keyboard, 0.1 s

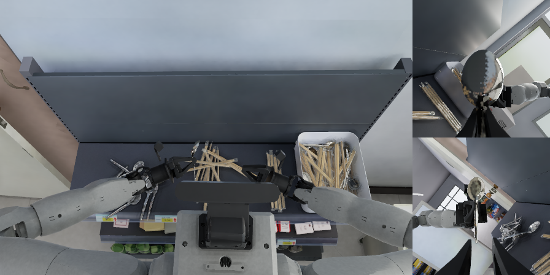R 110 1090 447, -93 -14 34, 11 78 61, 22. L -67 1074 475, 93 -12 34, 13 -78 -62, 8. Camera 1330, -2 89 46, 100 2 0

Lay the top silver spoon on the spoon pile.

R> d11 f3 w5 i1 q1 l4 x1 L> a13 f8 s1 i1 e1 j4 x8
